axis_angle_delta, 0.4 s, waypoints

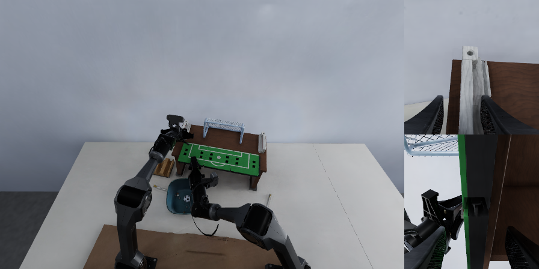R 405 98 221, 98 21 0, -1 0 -100, 53. L 577 180 251, 81 -11 -57, -13 -99 1, 35. Camera -93 33 987, 66 4 -75, 7 -100 1

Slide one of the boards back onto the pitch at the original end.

right position: 0.2 -0.2 0.1; rotation: -0.02 -1.00 -0.04 0.5; gripper: 0.0
left position: 0.1 -0.5 -1.0; rotation: 0.72 0.00 -0.69 1.3; gripper: 3.4
